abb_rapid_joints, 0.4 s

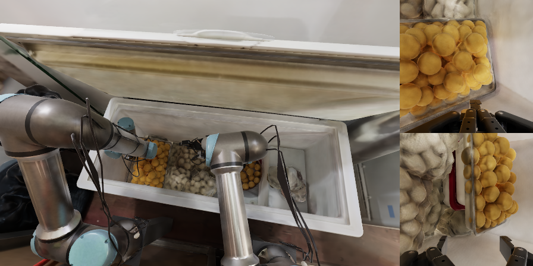R joints 103 -2 85 -193 -35 21, 522 192 317, 1 84 -54, -6 54 84, 77. L joints 88 -44 125 -152 -80 -83, 381 461 424, -32 19 -93, -92 15 35, 1. Camera 182 -47 1456, 36 12 -92, 15 -99 -7
T_ROB_R: MoveAbsJ [103.4,-2.4,85.3,-193.5,-35.4,21.0], vmax, fine, tool0;
T_ROB_R: g_MoveTo 77.5;
T_ROB_L: MoveAbsJ [87.7,-43.9,124.9,-151.7,-79.8,-83.1], vmax, fine, tool0;
T_ROB_L: g_MoveTo 0.9;

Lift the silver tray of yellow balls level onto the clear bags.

T_ROB_R: MoveAbsJ [105.9,1.6,78.2,-194.5,-34.8,25.0], vmax, fine, tool0;
T_ROB_R: g_MoveTo 77.6;
T_ROB_L: MoveAbsJ [90.0,-39.4,122.8,-153.2,-79.6,-84.5], vmax, fine, tool0;
T_ROB_L: g_MoveTo 0.3;
